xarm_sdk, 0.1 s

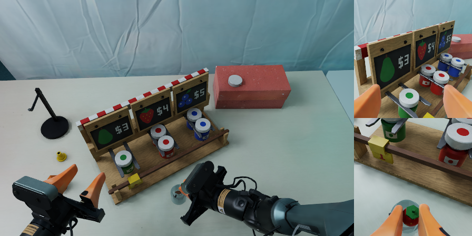R 249 -80 91, 51 61 -60, 77 -64 0, 18. L 233 135 223, 90 -39 -18, -38 -92 10, 64. Camera -13 -46 746, 59 -3 -80, -5 -100 0
right.set_servo_cartesian([248.8, -80.0, 90.9, -179.7, -52.8, 49.7])
right.set_gripper_position(153)
left.set_servo_cartesian([233.0, 135.3, 223.1, 151.7, -78.0, 5.2])
left.set_gripper_position(548)

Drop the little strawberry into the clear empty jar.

right.set_servo_cartesian([252.7, -70.6, 86.6, -180.5, -51.9, 50.4])
right.set_gripper_position(107)
left.set_servo_cartesian([233.0, 135.4, 223.1, 151.6, -78.0, 5.3])
left.set_gripper_position(552)
